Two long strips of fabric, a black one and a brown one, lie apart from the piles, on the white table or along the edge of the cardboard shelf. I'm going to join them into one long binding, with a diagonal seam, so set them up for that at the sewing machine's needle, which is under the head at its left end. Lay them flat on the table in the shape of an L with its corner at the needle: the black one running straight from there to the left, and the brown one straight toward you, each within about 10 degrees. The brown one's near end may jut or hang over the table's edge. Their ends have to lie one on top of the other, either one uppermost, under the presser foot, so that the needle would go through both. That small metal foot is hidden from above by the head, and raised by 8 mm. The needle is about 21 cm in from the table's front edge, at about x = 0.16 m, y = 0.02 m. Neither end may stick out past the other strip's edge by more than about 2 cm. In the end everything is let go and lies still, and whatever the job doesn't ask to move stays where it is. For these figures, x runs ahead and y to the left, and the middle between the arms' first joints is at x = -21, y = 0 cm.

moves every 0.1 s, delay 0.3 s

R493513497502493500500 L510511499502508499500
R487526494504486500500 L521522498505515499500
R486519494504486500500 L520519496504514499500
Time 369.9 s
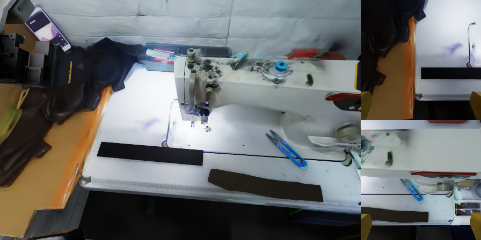C559 R577561301503586551600502491094 L437564313505588547599500490094

R482516493506482500500 L526517494505518498500
R480519495509479500500 L530519496508521497500
R483516494506482500500 L526517496505518497500
R482517494506480501495 L528519494505520496495
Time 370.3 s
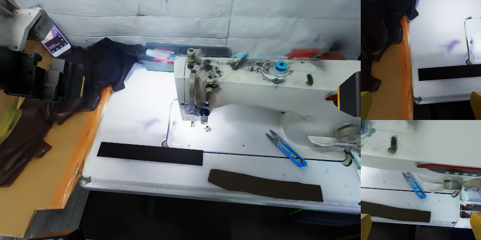C559 R575570299498586550600502500094 L440570313509587548598501480094

R481520496509478501495 L531521497507522495495
R484516495507482501500 L527517494505519496500
R481517494507480502500 L529518494505520495500
R480519495509478502500 L532520496507523494500
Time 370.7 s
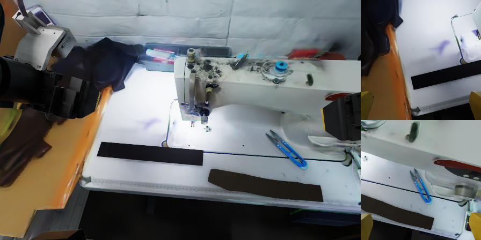C559 R571577297490584553599503514092 L446576313517585551594502466092

R483515495507482502500 L527516494505519495500
R481516495508480502500 L529518493504520494500
R480519497510478503500 L532519494507523493500
R483515496508482502500 L527516493505519494500
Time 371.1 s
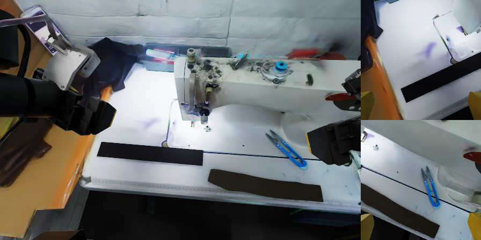C559 R566588294478582552594504533090 L454585312531581550585501447090

R481516496508480503494 L529518492504520494495
R479519496510478503494 L533519494506523493495
R483514496508482503500 L527516493504519494500
R482516495509481504500 L529519491503520493500
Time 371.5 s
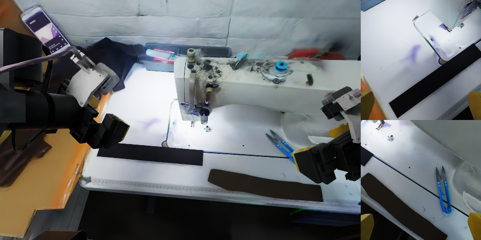C559 R562596292467580550587505549088 L461593311542578546574500433089

R481518496510479505500 L532522493504523492500
R483515495508482504500 L527520492502519493500
R482517496508480505500 L529522491501520492500
R480520497510478505500 L532522492503523491500
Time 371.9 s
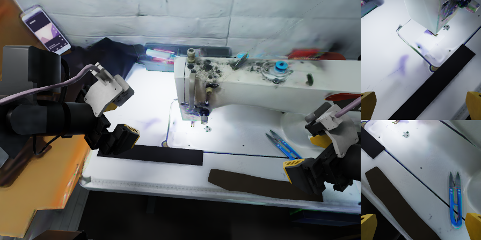C559 R557605290457577547578505563084 L468599310553573542561501421086

R483516496508483505500 L527518491501519492500
R481518495508481505495 L528521489501520492495
R480519496509479506495 L531521491503523490495
R483516496507482506500 L525518490501519492500
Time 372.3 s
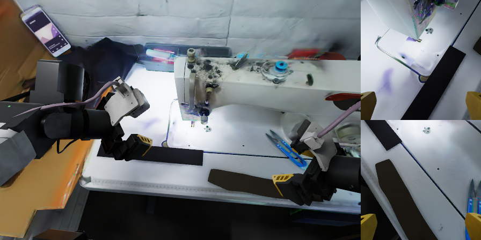C559 R553612289447574541567506574084 L474605310563570534547501412086

R482516495507482506500 L527521487500520491500
R482518498510481506500 L531520490502522490500
R484514497507484505500 L525517489500519491500
R487512497507486505500 L522518487499518492500
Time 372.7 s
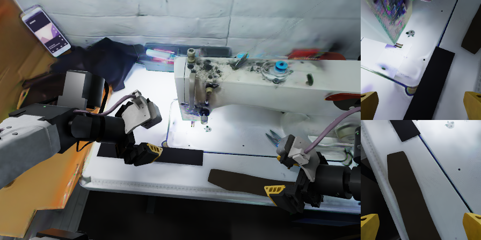C559 R549622286438571532553508585080 L482614308572566521529499404081

R491509501508488505500 L521514491502518491500
R491511500506489505500 L522515491501518491500
R492507500506492504500 L517511494502515491500
R494502502506494504500 L514505499504513491500
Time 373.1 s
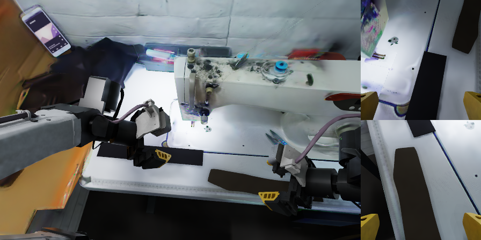C559 R546629285432568525541507591080 L488622307578563508512498401081

R494499502505495504500 L512502502504511491500
R495499503505496504500 L511501502503509492500
R496498504505496503500 L510500501503508493500
R495497504505497503500 L509497501503506493500
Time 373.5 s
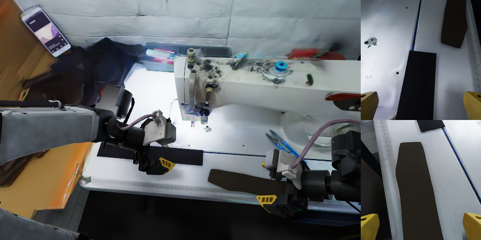C559 R545633284429567521535507594080 L491629304580560496499495400081

R496496504505498503500 L508498501503506493500
R496495504504498503500 L507499502502506494500
R495495502503498504500 L507500502502506494500
R495495502504498504500 L506498502502505494500
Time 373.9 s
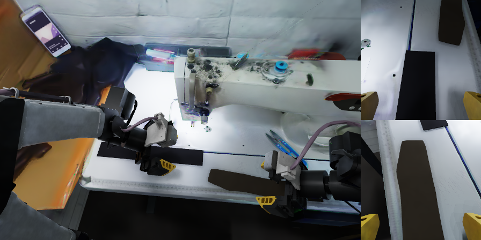C559 R545634284429567521533506594080 L492632304581558492493496400081

R496495503503498503500 L506495500501503495500
R497496502502499502500 L505494501500502495500
R499498501 L505493501500502495500
R500499501 L505493501500502495500
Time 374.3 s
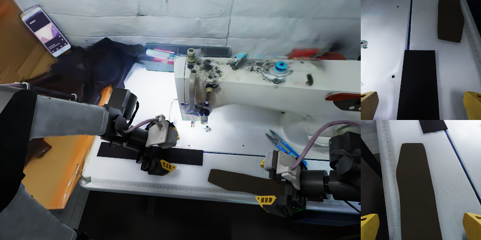C559 R545633285427565521532505595080 L493633304582557490489498401081

R500499501 L505494501500502495500
L504495500499501496500
L503497499
L502498499
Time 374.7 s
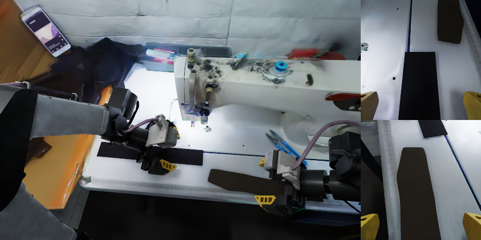C559 R544633285426564522531504595080 L493633305582556490488499401081

hold
hold
hold
hold
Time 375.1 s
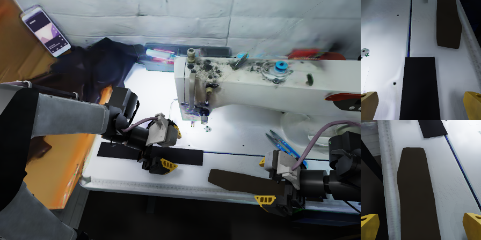C559 R544633285426564522531504595080 L494632304584553489487499401081

R501506502 L500507500
R501511503500499500500 L500512501
R500515501 L500515501
R500511499 L500511500
R499509498500498500495 L500509499500501501495
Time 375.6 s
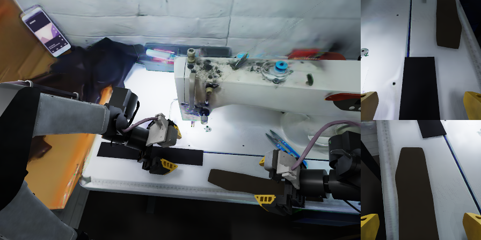C559 R544633286426564522531503595080 L494633304584553488487498401081

R499510497500498500495 L499509498500501501495
R499511497 L499511499501501500495
R499510496 L500509500
R499510495 L500509500
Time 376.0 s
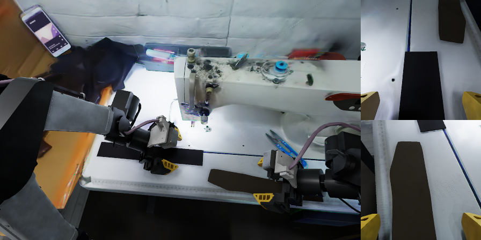C559 R544637287426564521530503595076 L494636305584553488487497401078

R498510494 L499508498
R498508493 L499506497
R498506492 L499504497
R498505493499499500495 L499503497501500500495
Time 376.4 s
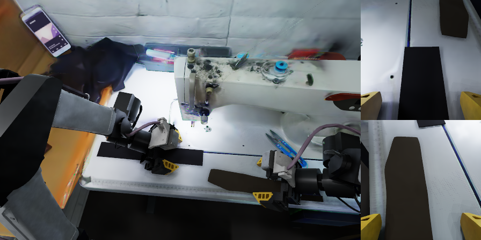C559 R545639288426564522530502595075 L494639305584553488487498401075

R498505493499500500495 L499503497501500500495
R498504493498500500494 L499503496500500500494
R498504493498500500494 L499503495500500501494
R499503496499500500494 L499503495499500501494
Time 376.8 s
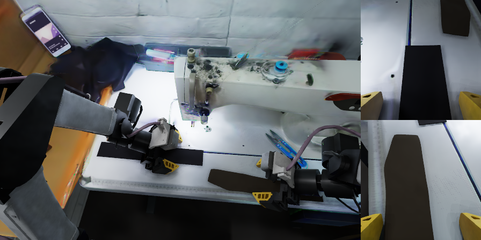C559 R545640287426564522530502596072 L494639306584553488487498401071

R499502497499500500494 L499502497499500501494
R500501498499500500494 L499502497500500501494
R500501499500500500494 L499502498500500501494
R500501500500500500494 L499502498500500501494
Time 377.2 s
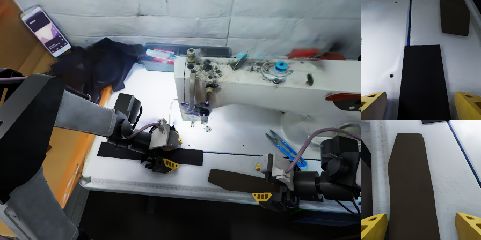C559 R544640286426563521529503595063 L494639305584553488487499401063

R500501499500500500494 L498502499500500501494
R501500500500500500494 L498502499500500502494
R501500500500500500494 L499502500500500502494
R501500501500500500494 L499502500500499502494
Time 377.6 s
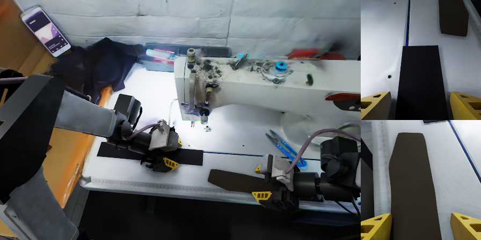C559 R544641286426563521529504595054 L494639305584552488486499401055

R501500501500500500494 L499502501500499502494
R501500501500500499494 L498502500499499502494
R501500501500500499495 L498502500499499502494
R501500501500500499507 L499501500499499501495
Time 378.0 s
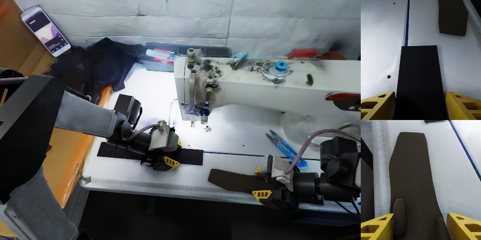C559 R544641286425563520529504596048 L494639305584552488486499401047

L499501501500499501495
R501500502 L499501500499499501507
hold
hold
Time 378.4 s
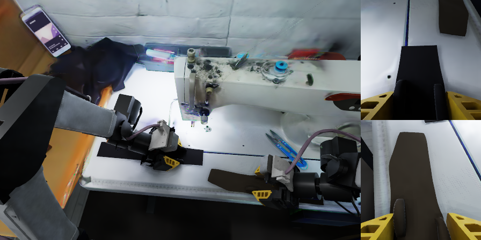C559 R544641286425563520529504596047 L494639305584552488486499401046

hold
hold
hold
hold
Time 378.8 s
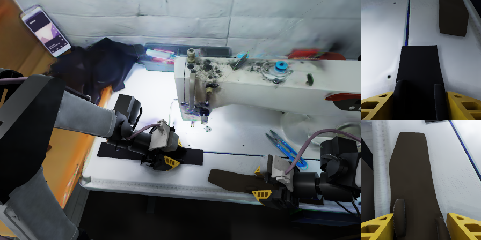C559 R544641286425563520529504596047 L494639305584552488487499401046

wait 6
R500498500 L499494502
R500496500 L499487503
R500496500 L498486517
R500496500 L497486534504500498500
R491497506501507501500 L499487542507500496500
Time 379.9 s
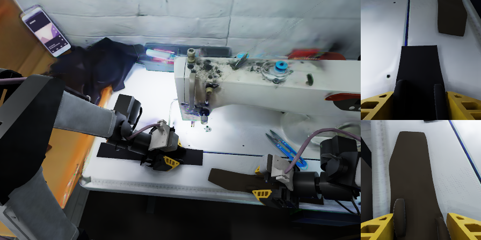C559 R544641286426564520529503596047 L494639304584553487487497401046

R482497511501514501500 L498489541507500494500
R474497508496520503500 L500490527505501494500
R472501500489525507500 L502490519505502493500
R474504500486527508500 L503489514506502493500
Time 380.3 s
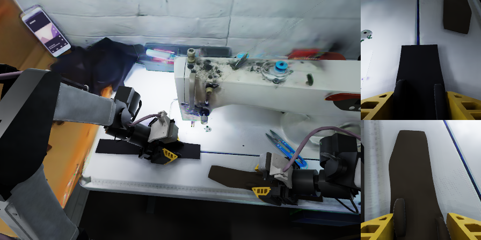C559 R544640290429565526530496595047 L492638310581557487489494401046

R476507500484529508500 L503489513505501492500
R478509502485530507500 L503489513505501492500
R478507503487528507500 L506488510504502492500
R486505501489521507500 L511488503502503491500
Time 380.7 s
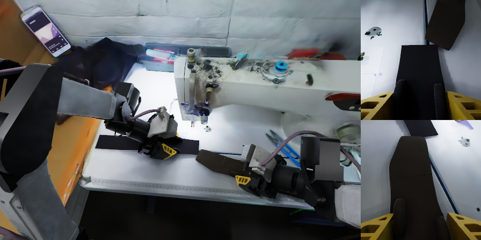C559 R535638295435563542547490588047 L491639313580558487489494401046

R487503503492518507500 L514489496500504490500
R485501504496514506500 L514490491498504490500
R483501503497511505500 L515490490498504490500
R490504502495511503500 L511491491498503491500
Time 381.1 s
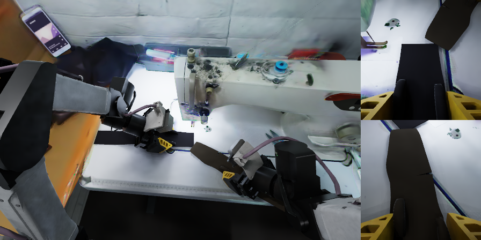C559 R530641297447566553569497573047 L488639318579561493492499400046

R497505504496512501500 L501495497498500495500
R499501506499509501500 L498499500
R501500505500506501500 L497501501
R502500504500503500500 L497501502
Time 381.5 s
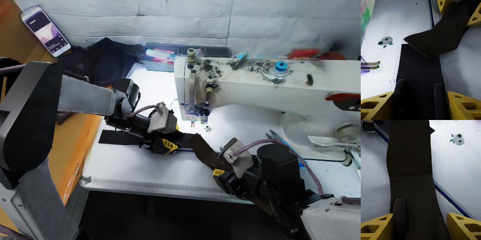C559 R524641298450565556575501566047 L493636315584554488487499401046

R501500502 L497505502
L497508502
L497508501
L497508502
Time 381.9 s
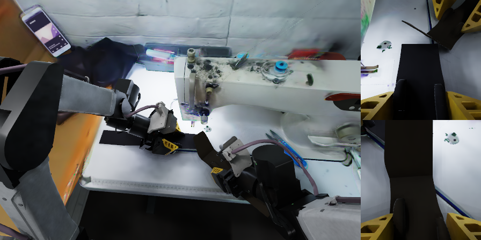C559 R524641299453566559579501562047 L493635315585552487486498401046

L497508504
L497506504
L497504503
L497502504
